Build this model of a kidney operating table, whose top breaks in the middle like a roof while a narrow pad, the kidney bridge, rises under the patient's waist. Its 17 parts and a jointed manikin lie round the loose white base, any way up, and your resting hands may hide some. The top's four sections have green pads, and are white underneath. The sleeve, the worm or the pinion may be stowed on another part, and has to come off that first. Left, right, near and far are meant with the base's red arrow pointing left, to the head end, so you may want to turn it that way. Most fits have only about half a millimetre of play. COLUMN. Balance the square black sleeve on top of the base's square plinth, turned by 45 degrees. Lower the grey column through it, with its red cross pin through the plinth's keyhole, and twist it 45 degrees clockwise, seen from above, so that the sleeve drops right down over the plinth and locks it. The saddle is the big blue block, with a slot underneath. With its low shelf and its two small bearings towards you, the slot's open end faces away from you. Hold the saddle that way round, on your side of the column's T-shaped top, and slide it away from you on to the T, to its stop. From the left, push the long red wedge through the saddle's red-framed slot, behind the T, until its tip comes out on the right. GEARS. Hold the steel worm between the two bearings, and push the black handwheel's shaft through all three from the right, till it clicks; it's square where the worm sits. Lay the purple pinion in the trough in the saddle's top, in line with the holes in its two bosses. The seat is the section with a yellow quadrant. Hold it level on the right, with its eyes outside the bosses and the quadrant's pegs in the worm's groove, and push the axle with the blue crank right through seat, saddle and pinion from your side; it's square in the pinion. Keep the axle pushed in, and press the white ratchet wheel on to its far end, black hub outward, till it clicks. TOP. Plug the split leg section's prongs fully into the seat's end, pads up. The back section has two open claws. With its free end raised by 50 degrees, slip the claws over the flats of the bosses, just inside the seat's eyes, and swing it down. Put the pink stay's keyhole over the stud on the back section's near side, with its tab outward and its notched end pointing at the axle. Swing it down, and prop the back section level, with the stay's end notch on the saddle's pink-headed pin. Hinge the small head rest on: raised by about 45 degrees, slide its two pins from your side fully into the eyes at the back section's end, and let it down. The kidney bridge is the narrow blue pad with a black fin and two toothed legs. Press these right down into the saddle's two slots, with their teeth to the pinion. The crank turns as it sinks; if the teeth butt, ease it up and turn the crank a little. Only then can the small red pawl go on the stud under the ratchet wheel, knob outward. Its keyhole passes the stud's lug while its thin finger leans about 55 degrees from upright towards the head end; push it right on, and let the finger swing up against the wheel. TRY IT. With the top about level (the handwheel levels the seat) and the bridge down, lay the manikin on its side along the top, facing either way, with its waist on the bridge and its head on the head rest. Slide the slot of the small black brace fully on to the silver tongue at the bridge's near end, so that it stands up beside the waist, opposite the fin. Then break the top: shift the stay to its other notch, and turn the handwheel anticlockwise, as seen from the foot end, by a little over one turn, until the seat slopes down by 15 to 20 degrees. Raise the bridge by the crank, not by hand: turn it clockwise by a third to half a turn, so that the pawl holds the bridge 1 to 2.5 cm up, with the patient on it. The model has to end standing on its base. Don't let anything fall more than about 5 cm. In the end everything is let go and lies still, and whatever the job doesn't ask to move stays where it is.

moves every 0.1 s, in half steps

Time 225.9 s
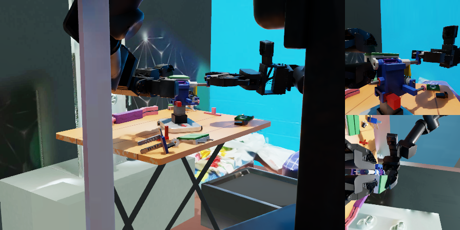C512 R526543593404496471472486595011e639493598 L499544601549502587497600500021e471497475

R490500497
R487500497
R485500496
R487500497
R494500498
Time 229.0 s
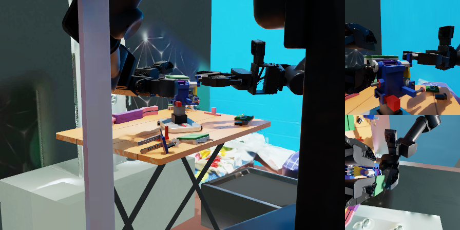C512 R520542592404495471472485595024e637494598 L498543598549500587498600501032e470496474

R543504514 L470508448498510509512
R544506512 L479504460500518516512
R526504506 L479500472502524522510
R512504502 L483504473501528524500
L485502477501530527500
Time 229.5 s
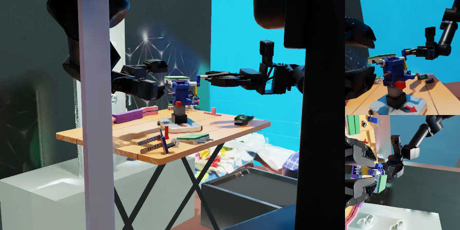C512 R526543594404496472473485595024e640493598 L495543589565507576484599505044e464490475

L485502477501530527500
L485504477503530525500
L486506476503528525500
L492508475503530525500
L494508475503530525500
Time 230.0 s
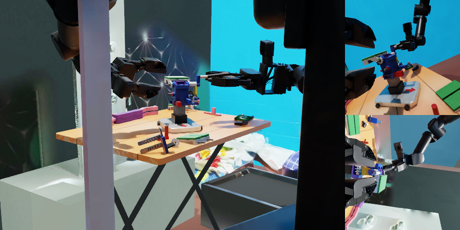C512 R526543594404496472472485595024e640493598 L493544582580521556466593515044e458483482

L494510475503530525500
L499510473503530525500
L499512473503530525500
L500512472503530525500
L500514472503530525500
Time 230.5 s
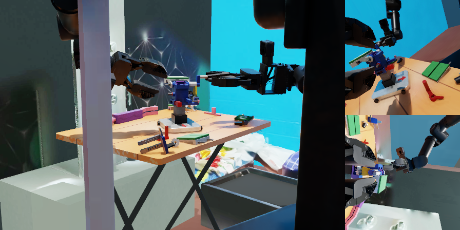C512 R526543594404496471472486595024e640493598 L494546575586537534453583529044e455478487

L501512470503530525500
L501514470503530525500
L501514470503532525500
L501514470503532525500
L503514471504530524500
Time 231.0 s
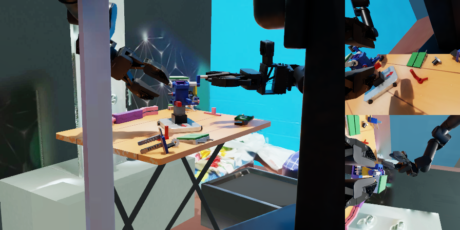C512 R526543594404496471472486595024e640493598 L495550568583555512446571545044e453473490

L503514471504530524500
L499514469503530525500
L498512470503530525500
L501514470503532525500
L502516468504532524500
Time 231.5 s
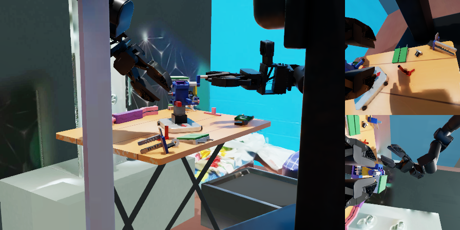C512 R526543594404496471472486595024e640493598 L496553561571570494446559560044e451469492

L504514470504532524500
L504516470501530524500
L505516471501530524500
L507518469504532524500
L507518469504532524500
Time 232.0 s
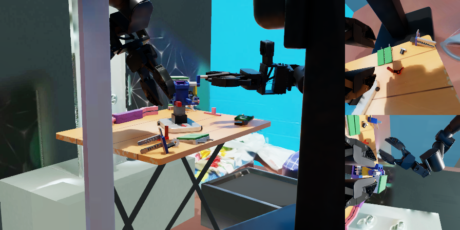C512 R526543594404496471472486595024e640493598 L498557552549584478456546577044e450466495

L508518468504530524500
L509520469504532524500
L514522467503532525500
L515524468503532525500
L515524468504530521500
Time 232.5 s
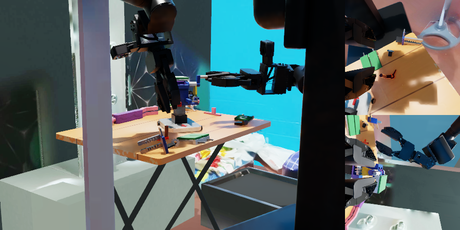C512 R526543594404496471472486595024e640493598 L501562544523593470470536588044e451464502

L511522473503524518500
L510518478503520515500e509482543
L506510489501512508500e504478537
L499506492499510507500
L498510493502508510500
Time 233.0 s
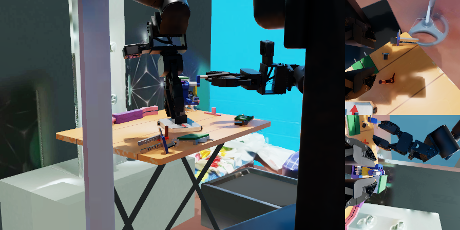C512 R526543594404496471472486595024e640493598 L503565540510595469478532592044e453462510

L505510491501510508500
L505508491502510507500e509490528
L505508491502510507500e509488528
L502506491501508508500
L502508494501508506500
